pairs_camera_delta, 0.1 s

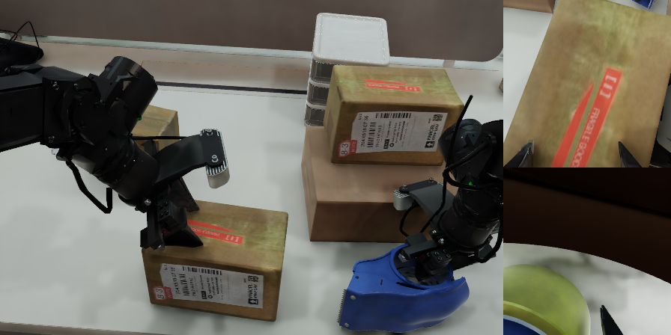R 254 145 719, -12 70 71, 93 -17 33, 38. L -76 71 648, 53 55 65, 17 68 -72, 56. Camera 623, 3 -73 -69

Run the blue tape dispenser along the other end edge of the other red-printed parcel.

R: position x=+3 y=-14 z=-14 rotation rx=+0.3 ry=-0.1 rz=+0.0 grip=-1 | L: position x=-9 y=+19 z=+5 rotation rx=-3.4 ry=-3.2 rz=+1.9 grip=+1
